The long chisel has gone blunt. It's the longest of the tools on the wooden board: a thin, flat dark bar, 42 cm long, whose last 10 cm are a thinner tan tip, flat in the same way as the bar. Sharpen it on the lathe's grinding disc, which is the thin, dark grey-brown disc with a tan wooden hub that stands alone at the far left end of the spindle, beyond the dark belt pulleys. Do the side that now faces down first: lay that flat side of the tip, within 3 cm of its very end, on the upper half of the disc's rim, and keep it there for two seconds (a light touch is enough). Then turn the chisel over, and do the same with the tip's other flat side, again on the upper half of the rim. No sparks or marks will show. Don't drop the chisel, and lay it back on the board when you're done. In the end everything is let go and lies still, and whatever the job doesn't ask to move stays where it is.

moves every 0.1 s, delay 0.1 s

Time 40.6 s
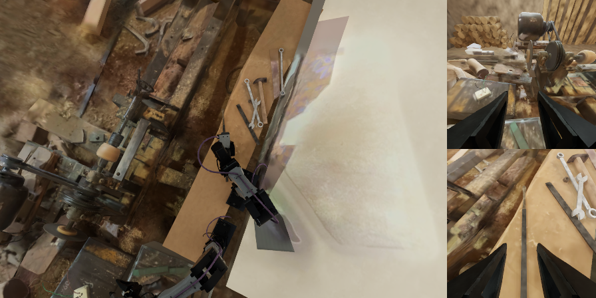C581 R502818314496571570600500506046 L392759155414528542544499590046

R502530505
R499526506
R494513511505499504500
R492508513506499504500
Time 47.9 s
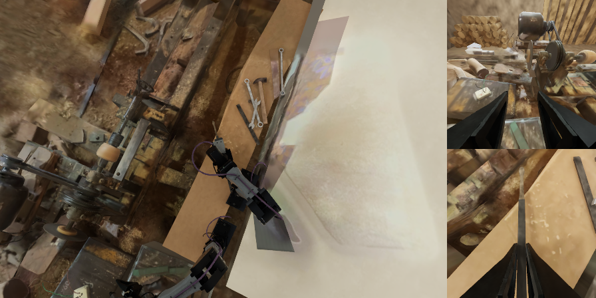C581 R498822303492584554596492526013 L392759155414529542543499590046

R459437528523495518490
R451435506520488517490
R444435487517482516490
R446441475513481514490
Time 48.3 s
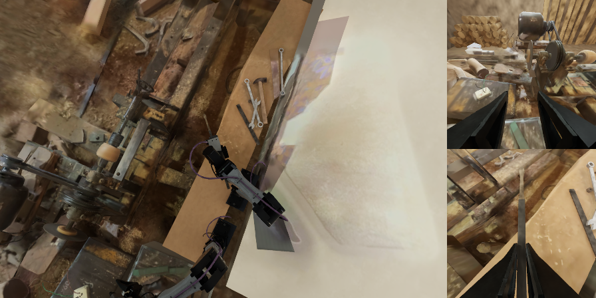C581 R488808305479575563594497534013 L392759155414529542543499590046

R450449470510482512490
R456457473508485511490
R460460477508488512490
R462461481507490513490
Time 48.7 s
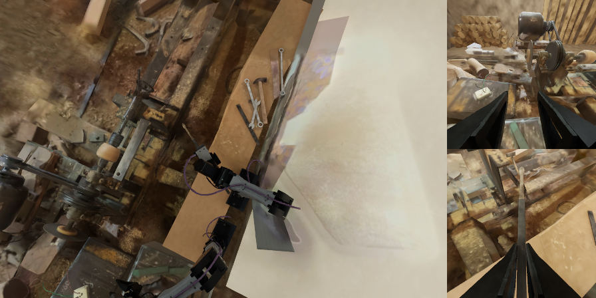C581 R475796292461571559582497557013 L392759155414529542543499590046

R469466491506495514490
R467465490506495515490
R464464487506493516490
R457461479505490516490
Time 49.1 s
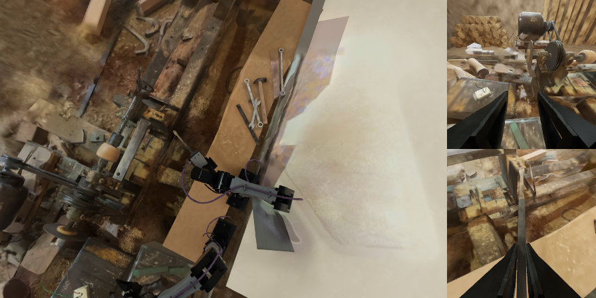C581 R470791285454569556575496566013 L392759155414529542543499590046

R462465487504493516490
R461465486504494516490
R460465483504493516490
R454461475504489517490
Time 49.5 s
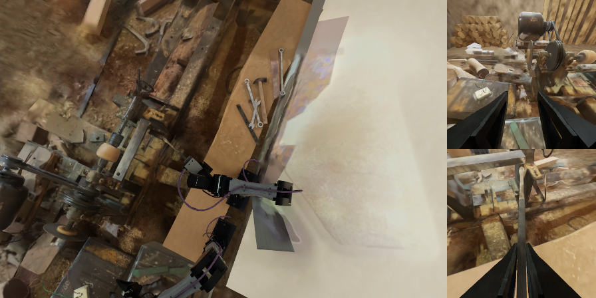C581 R463787278447568551566495575013 L392759155414529542543499590046

R460464483502493517490
R460464483502493518490
R457463480502492517490
R451461471502488518490
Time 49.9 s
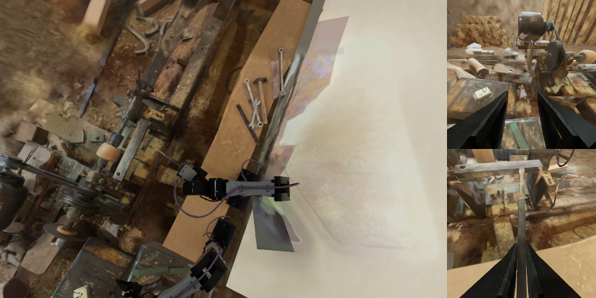C581 R457783271441566546558495582013 L392759155414529542543499590046

R456463478501491518490
R456462478501491519490
R454462475500490519490
R448459467500487519490
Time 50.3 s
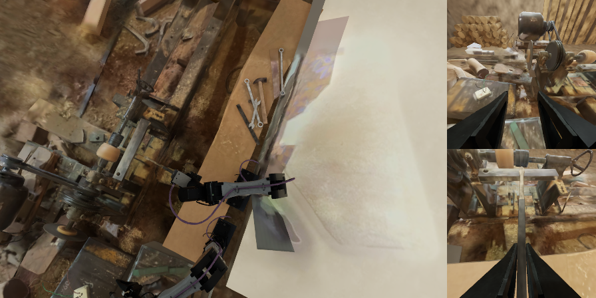C581 R450779264435565540548494588013 L392759155414529542543499590046

R454462474499490519490
R453462472499489519490
R452463469498488519490
R447462461498485519490
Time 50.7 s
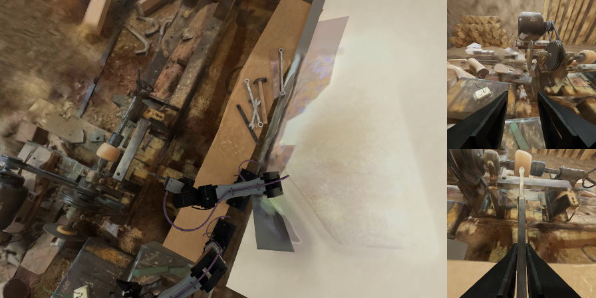C581 R443776257430563534538492592013 L392759155414529542543499590046

R454463468497488519490
R454463467496488519490
R452462465496487519490
R447462458496484519490
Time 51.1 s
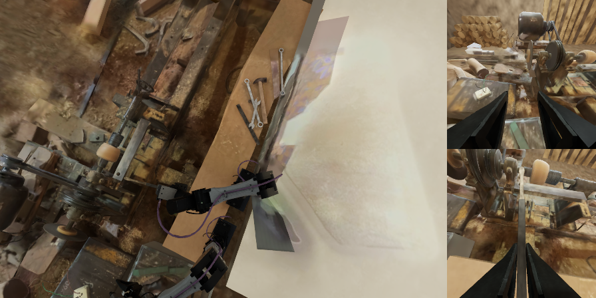C581 R435774249426562527527491596013 L392759155414529542543499590046

R454464465496487519490
R454464465495487519490
R452463463495487519490
R446462456495484520490
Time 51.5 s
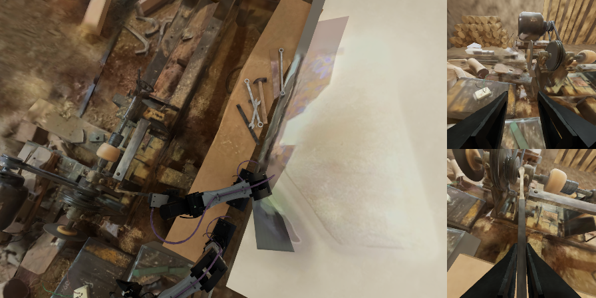C581 R428772242423561518516490598013 L392759155414529542543499590046

R454464463495487519490
R454464464495487519490
R451463463495487519490
R444462458494486520490
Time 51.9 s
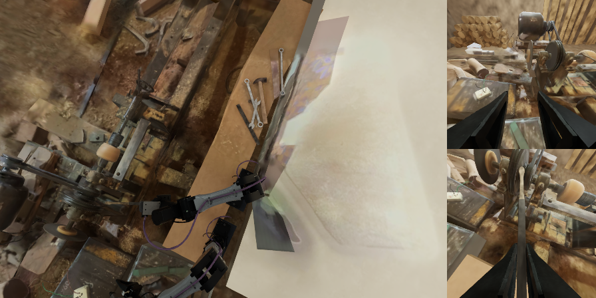C581 R419771234421561510504489599013 L392759155414529542543499590046

R453464464494488519490
R453466465494489519490
R450466465494489519490
R442466461493487519490
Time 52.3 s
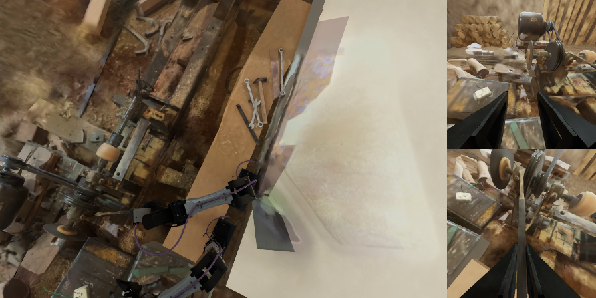C581 R409770226420560502494489599013 L392759155414529542543499590046

R451467467493489518490
R451469470493491518490
R449470472493492518490
R443472472493492518490
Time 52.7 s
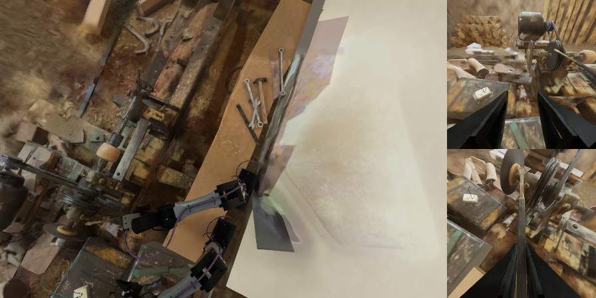C581 R400771220420559496487489599013 L392759155414529542543499590046

R451474476493493518490
R456474479493494517490
R459472481493495518490
R458469482493495518490
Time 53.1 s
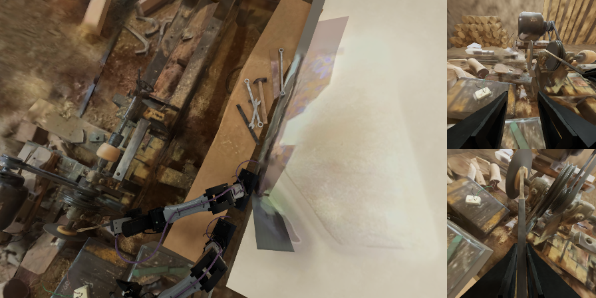C581 R391773215420559492483489598013 L392759155414529542543499590046

R461471484493496517490
R464472486493496517490
R468472488494497516490
R470473489494497516490
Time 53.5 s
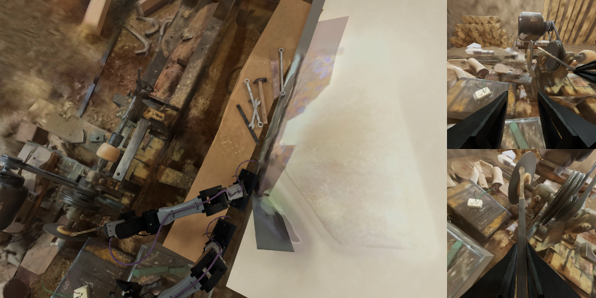C581 R384773213419558490481489598013 L392759155414529542543499590046

R470473489494497516490
R471474489494497516490
R471474490493497515490
R473474491493497515490
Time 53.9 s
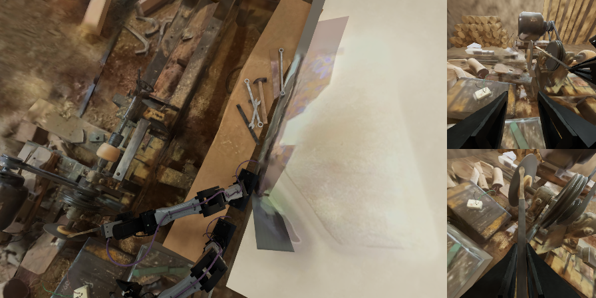C581 R382773212419557490480489597013 L392759155414529542543499590046

R476472492493498515490
R479473492494498515490
R479473492494498515490
R479473492494498515490
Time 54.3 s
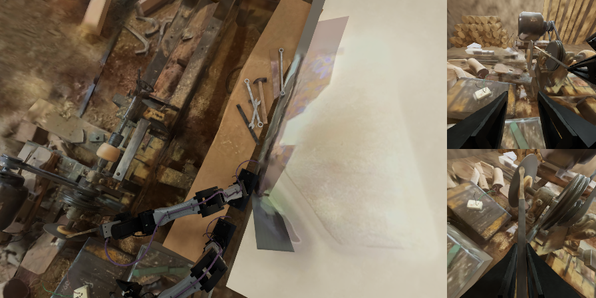C581 R381773212419557489480489597013 L392759155414529542543499590046

R479473491494498515490
R480473492494498515490
R482472493494498515490
R484472495495499514490
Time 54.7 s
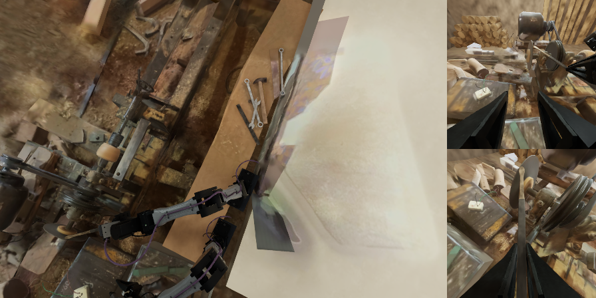C581 R379773211418556488479490597013 L392759155414529542543499590046

R486474496495500513490
R488478496496500511490
R491482497497500509490
R493486498498500507490
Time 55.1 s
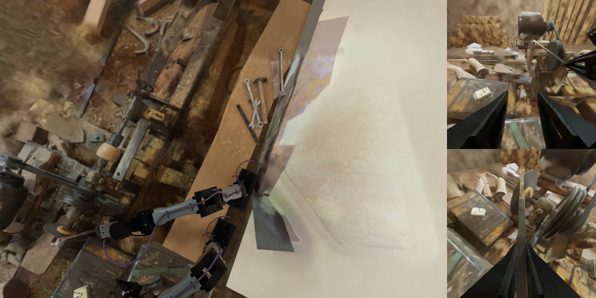C581 R377770210414550486479491597013 L392759155414529542543499590046

R496490499499500505490
R498495499
hold
hold
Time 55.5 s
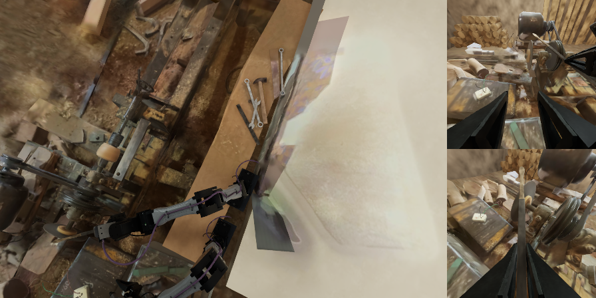C581 R375766210412545485479492597013 L392759155414529542543499590046

R501502501
R502503500
R502503500
R502503500
R502503500
R502503500
R502503500
R502503500
R501502500
hold
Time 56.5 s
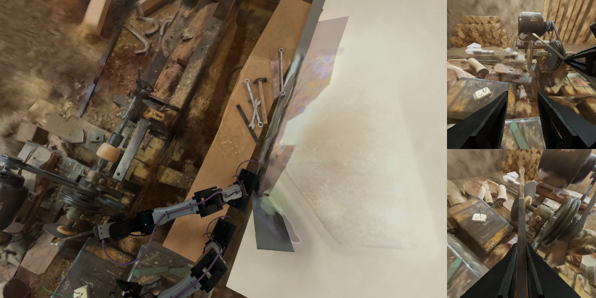C581 R375767210412545485479491597013 L392759155414529542543499590046

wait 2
R496504503500500496490
R492507506501500493490
R489506507501501493490
R488507508501501494490
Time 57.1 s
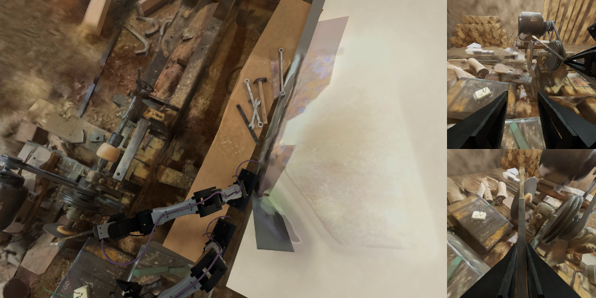C581 R374768210413548485479491597013 L392759155414529542543499590046

R491510507501501494490
R493511505501500494490
R494511503501500496490
R494510502500500497490
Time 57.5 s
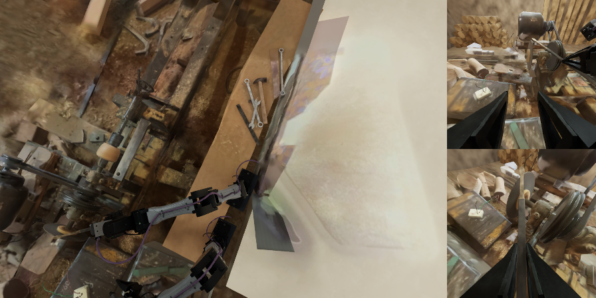C581 R372770212416552487479491597013 L392759155414529542543499590046

R494509501
R493508501
R494505501
R494504502
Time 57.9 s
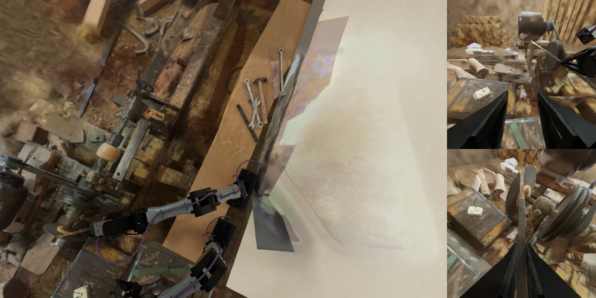C581 R372772212417554487479491597013 L392759155414529542543499590046

R494504502
R494504502
R494504502
R494504502
R495504502
R497504501
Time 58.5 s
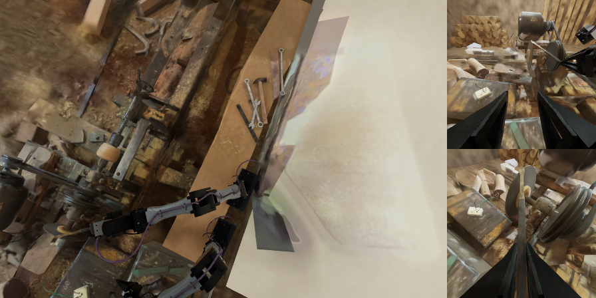C581 R371772212417554486479492597013 L392759155414529542543498590046

R499503501
R501503501
R501503501
R501503501
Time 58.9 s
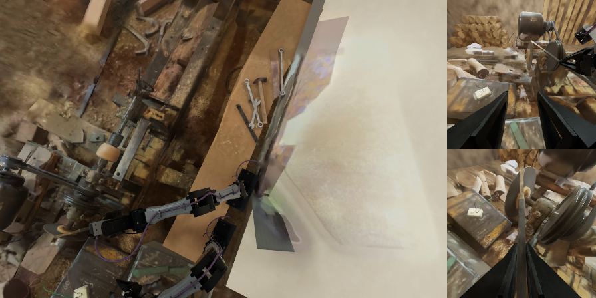C581 R370772212416553486479492597013 L392759155414529542543498590046

R501503500
R501503501
R501503500
R501503500
R501503500
R501502500
R502501500
R502499500
R502500500
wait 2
